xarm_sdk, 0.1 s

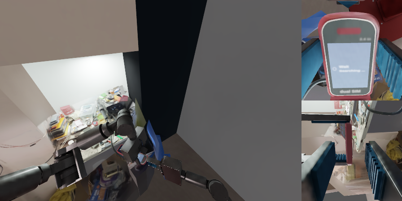R 312 6 170, 41 89 -21, -9 -19 -98, 30. L 333 56 172, -9 -18 -98, -91 42 1, 51. Base. Camera 56 1 757, 81 0 -58, 0 -100 0
right.set_servo_cartesian([311.6, 5.5, 169.6, -102.3, 0.0, -24.7])
right.set_gripper_position(345)
left.set_servo_cartesian([333.5, 55.7, 171.6, 179.7, -11.8, -115.0])
left.set_gripper_position(590)
base.move(0.0, 0.0, 0.0)

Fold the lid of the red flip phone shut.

right.set_servo_cartesian([320.3, 23.6, 164.8, -102.3, 0.2, -24.8])
right.set_gripper_position(348)
left.set_servo_cartesian([333.5, 55.7, 171.5, 179.7, -11.6, -115.0])
left.set_gripper_position(124)
